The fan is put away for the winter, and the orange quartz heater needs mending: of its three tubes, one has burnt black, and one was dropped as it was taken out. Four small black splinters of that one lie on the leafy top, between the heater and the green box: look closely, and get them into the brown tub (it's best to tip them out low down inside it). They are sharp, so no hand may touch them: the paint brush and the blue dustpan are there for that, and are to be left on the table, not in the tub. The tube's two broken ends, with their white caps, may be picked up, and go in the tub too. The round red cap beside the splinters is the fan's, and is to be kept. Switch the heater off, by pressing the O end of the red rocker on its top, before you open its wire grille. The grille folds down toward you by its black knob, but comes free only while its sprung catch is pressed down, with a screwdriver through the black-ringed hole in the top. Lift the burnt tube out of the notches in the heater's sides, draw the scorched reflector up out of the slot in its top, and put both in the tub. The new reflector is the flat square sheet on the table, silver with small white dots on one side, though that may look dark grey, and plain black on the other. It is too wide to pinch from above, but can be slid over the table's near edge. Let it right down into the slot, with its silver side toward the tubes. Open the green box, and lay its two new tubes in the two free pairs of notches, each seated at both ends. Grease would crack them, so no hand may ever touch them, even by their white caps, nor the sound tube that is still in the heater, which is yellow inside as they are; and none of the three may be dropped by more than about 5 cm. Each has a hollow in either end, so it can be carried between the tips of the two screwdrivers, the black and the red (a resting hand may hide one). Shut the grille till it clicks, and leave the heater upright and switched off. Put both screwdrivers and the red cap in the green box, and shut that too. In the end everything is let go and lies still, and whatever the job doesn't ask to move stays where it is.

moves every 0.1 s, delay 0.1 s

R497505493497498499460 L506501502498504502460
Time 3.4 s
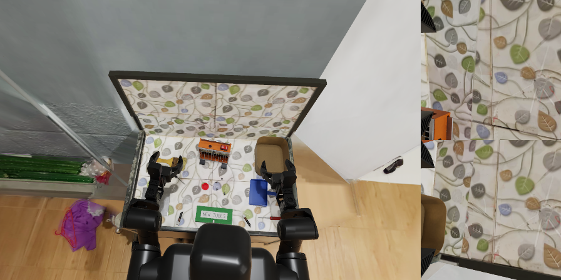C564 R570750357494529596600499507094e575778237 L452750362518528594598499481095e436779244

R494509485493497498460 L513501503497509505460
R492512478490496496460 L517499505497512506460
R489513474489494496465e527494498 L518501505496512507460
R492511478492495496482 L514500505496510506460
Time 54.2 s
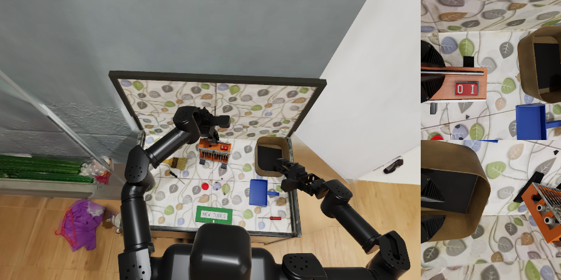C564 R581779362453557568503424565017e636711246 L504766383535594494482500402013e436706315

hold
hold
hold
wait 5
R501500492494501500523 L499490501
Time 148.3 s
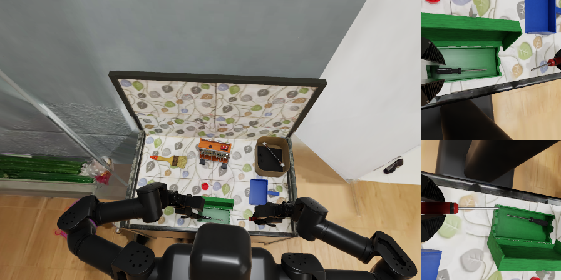C564 R550792295456590496492501600016e636710245 L484786300549586488481497402019e383722275

R452505504 L490485523508518505500
R444506503 L501498521508524506537
R444507503 L503502522508524507537
R453505502 L506506523508524507528
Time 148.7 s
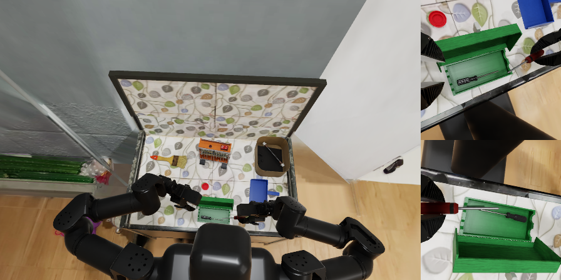C564 R531795297456590496492500600016e628730260 L480780308539591485455505411036e383718277

R464504502 L507508526508525507511
R474508503 L508509526508525507500e523510528
R477512502 L507509527508524507500e524509526
R486519501 L508509526508524507500
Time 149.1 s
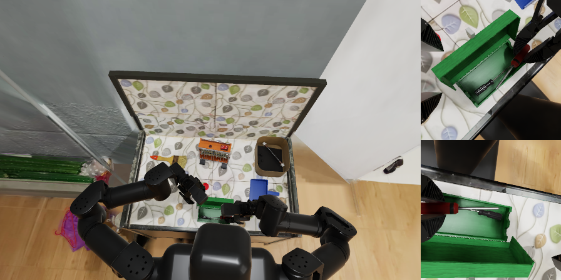C564 R516797297455589496491500600016e616742271 L484783318524596485425508434055e392721289

R492524501 L508509527508524507500
R498525500 L508509527508525507500
R499522499 L507509528508525507500
R501513500 L506509526509524507500
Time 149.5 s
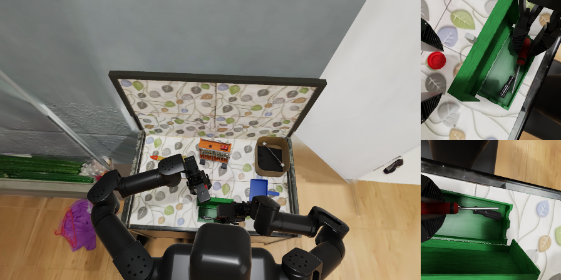C564 R513806298455589496491500600016e613745272 L488787327510599490406506467055e403722299

R502505500 L506510525509524508500
L504521519506517506500
L503531515503508503500
L499534506500503502500
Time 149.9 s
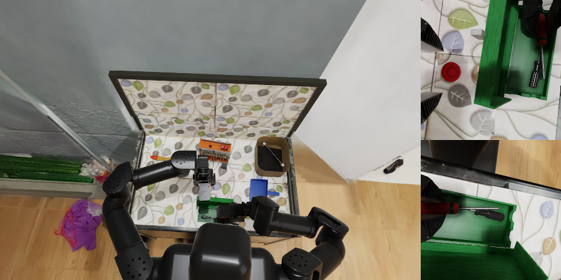C564 R513808298455589496491500600016e613746271 L491794336501600500400501496055e413722305

L499532500
R500500501500500500514 L499518500
R500500500500500500506 L499506499
hold
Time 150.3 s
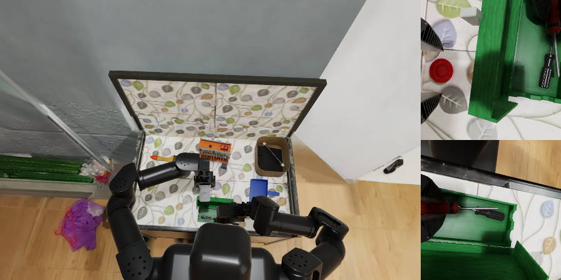C564 R513808298455589496491500600019e613745271 L490804337499600499400499497055e416725306

hold
hold
hold
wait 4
R500489500 L501507502
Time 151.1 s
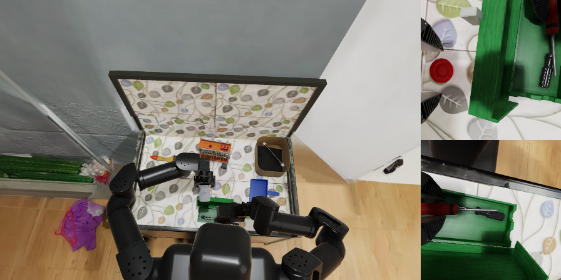C564 R513808298455589496491500600021e613745271 L490804337499600499400499497055e416726306

R500478500 L501515502
R506463502 L500520500
R514454502 L499521498
R530457503502500501539 L499513498500500500460
